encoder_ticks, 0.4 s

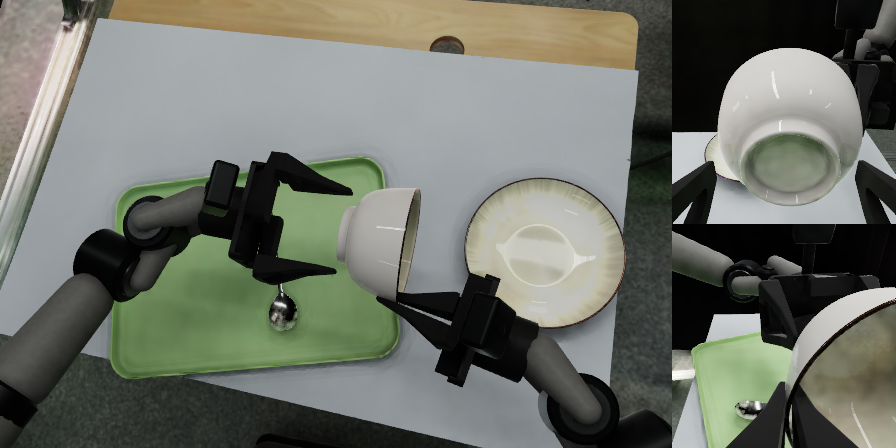R joints -44 45 -84 -74 62 -51 -43, 425 -58 163, 23 97 -1, 97 -23 1, 3. L joints -22 26 -32 -69 37 -22 -77, 487 8 166, -5 -100 1, -100 5 -1, 80. Camera 349 -105 717, 25 19 -95, 16 -98 -15
1552,2564,1091,1206,2758,1466,1555,3,1797,2346,1688,1257,2467,1802,1176,80

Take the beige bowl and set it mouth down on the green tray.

1552,2564,1090,1204,2758,1464,1558,0,1794,2345,1680,1251,2463,1810,1188,23
